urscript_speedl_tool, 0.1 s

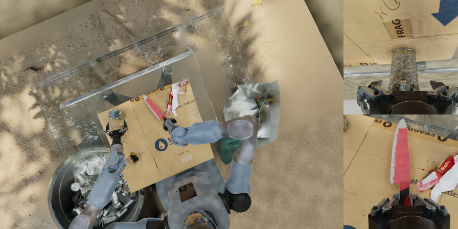R -43 1335 32, -28 91 32, 75 0 66, 23. L -366 1291 27, -17 50 85, -98 0 -20, 103. Camera 1380, 0 100 5, 100 0 0

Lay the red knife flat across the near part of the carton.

speedl(in_tool([0.006, -0.003, -0.009, 0.00, 0.00, 0.00]), a=5) # right
rq_move(255) # right
speedl(in_tool([-0.005, -0.004, -0.004, 0.00, 0.00, 0.00]), a=5) # left
rq_move(0) # left
